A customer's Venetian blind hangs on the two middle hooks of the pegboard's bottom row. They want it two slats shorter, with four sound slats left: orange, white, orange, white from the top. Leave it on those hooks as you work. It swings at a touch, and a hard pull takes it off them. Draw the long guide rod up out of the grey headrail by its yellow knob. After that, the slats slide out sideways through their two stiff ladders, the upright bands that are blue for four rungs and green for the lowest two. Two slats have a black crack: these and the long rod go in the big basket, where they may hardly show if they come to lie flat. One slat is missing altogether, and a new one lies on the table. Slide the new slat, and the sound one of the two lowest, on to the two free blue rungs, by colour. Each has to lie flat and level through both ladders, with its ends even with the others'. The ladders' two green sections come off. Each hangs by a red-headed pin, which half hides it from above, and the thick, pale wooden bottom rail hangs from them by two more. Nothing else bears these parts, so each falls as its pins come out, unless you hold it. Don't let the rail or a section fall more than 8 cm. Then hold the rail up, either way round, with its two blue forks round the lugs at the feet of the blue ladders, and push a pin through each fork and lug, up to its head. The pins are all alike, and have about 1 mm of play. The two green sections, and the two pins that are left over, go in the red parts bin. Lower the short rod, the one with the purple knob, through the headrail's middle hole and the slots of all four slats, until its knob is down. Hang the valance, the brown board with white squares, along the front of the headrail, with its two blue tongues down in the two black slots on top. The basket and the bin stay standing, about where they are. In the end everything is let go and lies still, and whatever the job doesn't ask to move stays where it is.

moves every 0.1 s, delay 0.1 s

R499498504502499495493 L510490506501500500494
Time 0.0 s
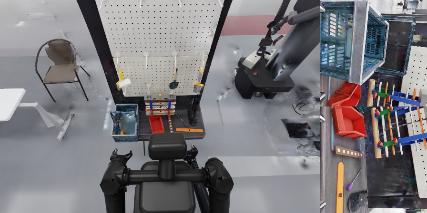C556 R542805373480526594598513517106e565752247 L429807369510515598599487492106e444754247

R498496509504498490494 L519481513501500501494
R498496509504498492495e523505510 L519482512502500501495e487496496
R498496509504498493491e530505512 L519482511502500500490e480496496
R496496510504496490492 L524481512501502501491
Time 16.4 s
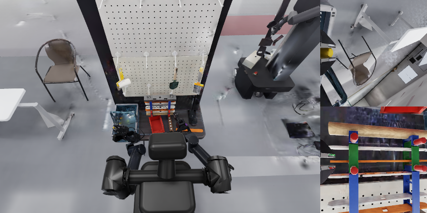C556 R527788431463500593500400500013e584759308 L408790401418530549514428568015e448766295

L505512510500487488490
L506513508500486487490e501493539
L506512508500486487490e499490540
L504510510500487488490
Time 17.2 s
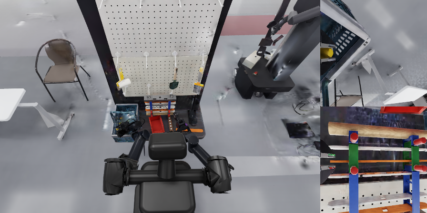C556 R527788431463500593500400500013e584759308 L411804404424563514459435564015e450758322

L505518507501490484490
L504520506501493483490
L504522504502494482490
L503524501502495482490
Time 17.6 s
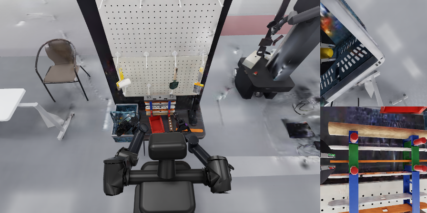C556 R527788431463500593500400500013e584759308 L412813405441580507436448557015e449755329

L502521501501496485490
L501515501501497489490e489498503
L501512500501497491490e487498503
L497508502501498494490
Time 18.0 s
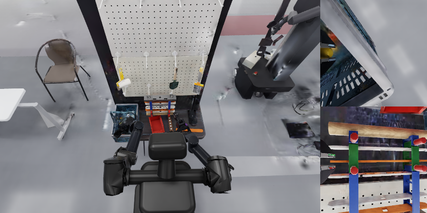C556 R527788431463500593500400500013e584759308 L414821405457590506425461553015e447754330

L499507502501498494490
L500507501501499494490
L500507501501499495490
L499505500501499497490e491499501
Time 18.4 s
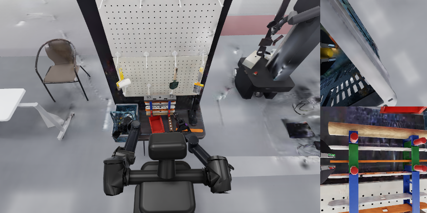C556 R527788431463500593500400500013e584759308 L414824406464593506421466551015e445754331

L500505499500499497490e489498502
L497503502501500497490
L498504502501499497490
L499503501500499498514
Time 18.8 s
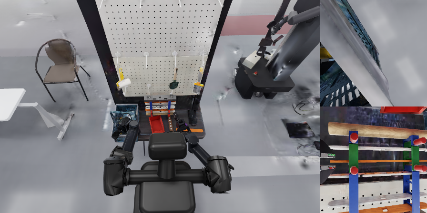C556 R527788431463500593500400500013e584759308 L414826406469595507418470549015e442754331

L500502500500500499511
L501500501501500500509
L501500500
L502501499
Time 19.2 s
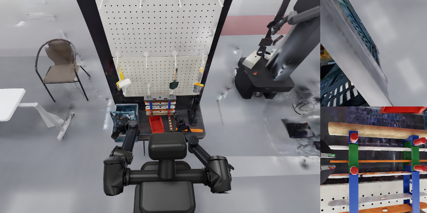C556 R527788431463500593500400500013e584759308 L413827406469595507418470548025e442753331

L502501500
hold
hold
hold
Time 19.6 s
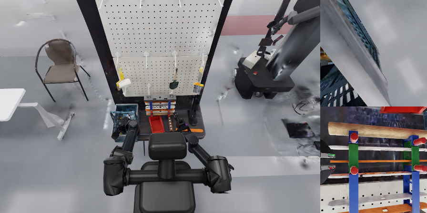C556 R526788432463500593500400500013e583759310 L414826406469595507418470549025e441754330

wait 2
R496500512 L502485501501504503500
R492500523 L505470502502507505500
R494498518 L503478502502506505500
R496498512 L502479501502506505500
R497501510 L504470501503508506500
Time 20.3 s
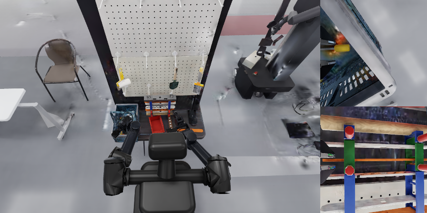C556 R524788438463500593500400500013e580758314 L416817406465593511424465554025e438755327

R495499512 L504464504504509507500
R498500507500500500487 L505465502503509507500
R499500502500500500487 L505464503503509507500
R500501500500500500494 L505465503504509507500
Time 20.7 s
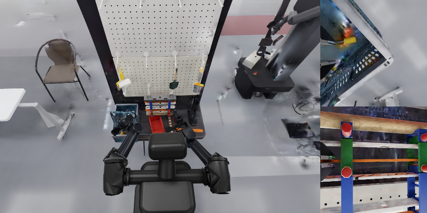C556 R523787441463500593500400500005e578758317 L417800409455586522439452562025e437757322

Re505497504 L512474493503507503500
Re505497504 L512472494503508505500
L510475496503507505500
L513475494504509506500
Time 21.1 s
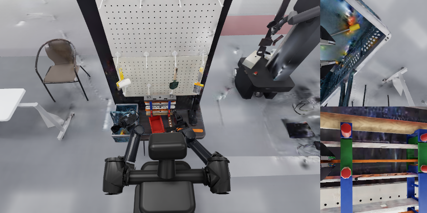C556 R523787441463500593500400500005e579757317 L421789408451582531449445566025e446762313

L516472492506513508500
L512483494504509505500
L511486492504508506500
L515480491505512508500
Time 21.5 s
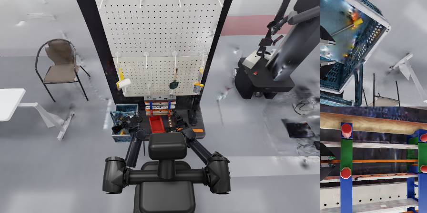C556 R523788440463500593500400500005e579757317 L426780406449575543464436568025e444764306

L519479489506514509500e479503478
L516483489505512508500e480502481
L513487491504509507500
Re505497504 L511490493503507505500
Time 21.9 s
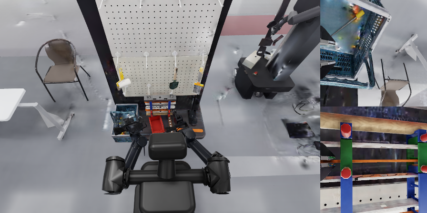C556 R523788441463500593500400500005e580757318 L433773402450566556482428568025e439765299

Re505497504 L510492494503507504500
L508492495503506504500
L506494495502504503500
L505495497501504503500
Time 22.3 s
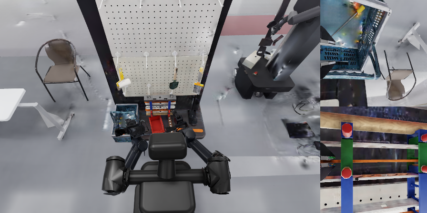C556 R523787441463500593500400500005e580756318 L436770400451561562491425566025e436765296

L504496498501503502500
L504496498501503502500
L505495497501503502500
L505495497502503502500e500501492
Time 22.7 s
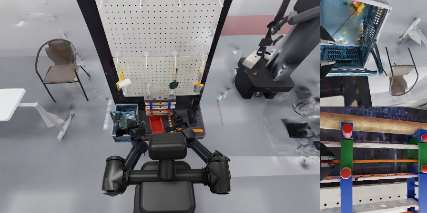C556 R523788441463500593500400500005e580756318 L438768399452559565496424565025e435765294

L503497498e502501494
hold
hold
hold
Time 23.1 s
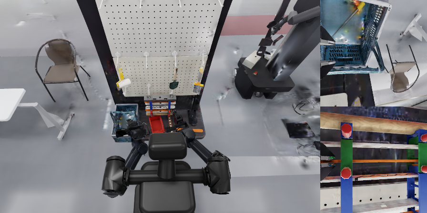C556 R524787441463500593501400500005e582756318 L439767399453557567499423564025e435765292

hold
R512498500 L509496501502505504500
R525497500 L519493502504509507500
R535498501 L523494501504510507500
R537500500 L522495500503509507500
R538500500 L521495500503509507500
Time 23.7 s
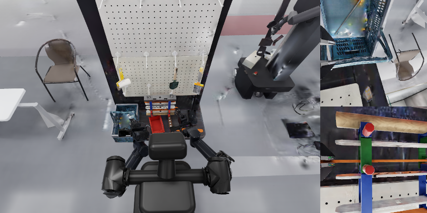C556 R535787441463500593500400500005e587754317 L446764400456549575513421559025e434765291

R526500499 L515497501502507505500
R526501499 L514497501503507505500
R530501499 L517494501504508506500
R540501501 L521495500503509507500
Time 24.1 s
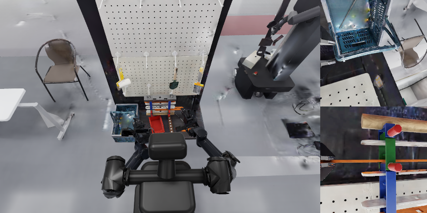C556 R546786441463500593501400500005e594752316 L453762401461542582525419554025e432765291

R527501500 L515496500502506505500
R527501500 L515496501503507504500
R531501499 L518494502504508506500
R541501501 L520494501504509507500
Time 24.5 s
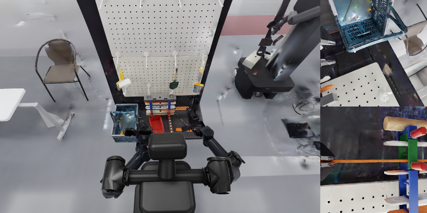C556 R558787441463500593501400500005e599749316 L460760401466536587537420547025e430764290

R527500501 L514496501502507505500
R527499501 L514496501502507505500
R531499500 L518493502504508506500
R541499501 L521493501504509507500
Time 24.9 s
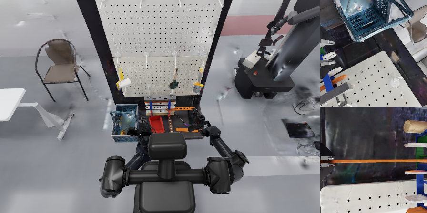C556 R570787441463500593501400500005e603746316 L466758402473529592548421539025e428764291

R528499501 L514496501503506505500
R515499487 L514495501503506505500
R506499471 L519494501504508506500
R507502462 L522493502504510507500
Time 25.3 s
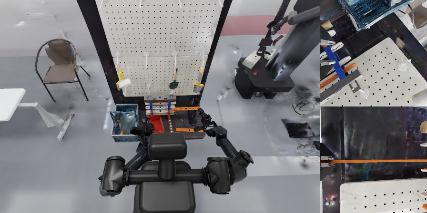C556 R579786437463500593500400500005e608744313 L473756402481523595557424530025e426763293

R503503475 L513497501502506505500
R495502476500500502496 L512496501503506505500
R489500470500501505496 L518494501504508506500
R487503462499501507496 L521493502504509507500
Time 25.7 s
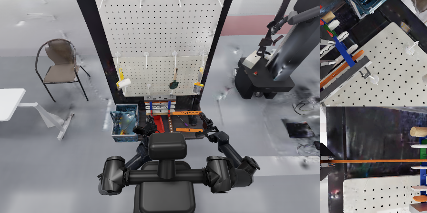C556 R578786426464498593503400500005e612743303 L480754402490518598566427520025e424762295

R492503476500500504496 L513496501503506505500
R483502486500501508496 L516495501504507506500
R472500489501502514496 L524493502505511508500
R472502489501501513496 L520493502504509507500
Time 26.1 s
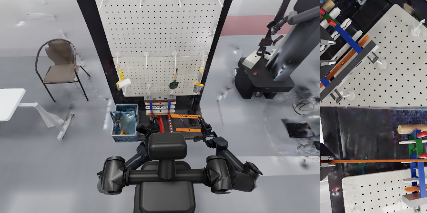C556 R571786418466493594516401499005e612745297 L488751403501512599574433507025e423761298

R473503492500501513496 L518493502504508507500
R469501495500502516496 L523492501505510508500
R473501496501501513496e479517495 L517494501503508506500
R473501496501501513496e477516495 L510496502502505504500e500499503
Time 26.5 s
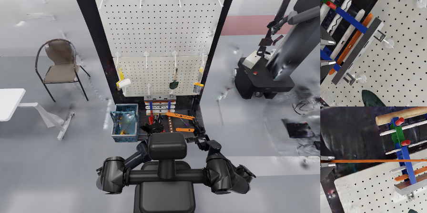C556 R560786416469487594534406498005e604751295 L496749404511508599580440496025e421760301

R472501496501503516496 L509496501502504503500e501500501
R475502496500501512496 L506497501502502502500
R474504495500501512496 L503499500
R471502496500502516496
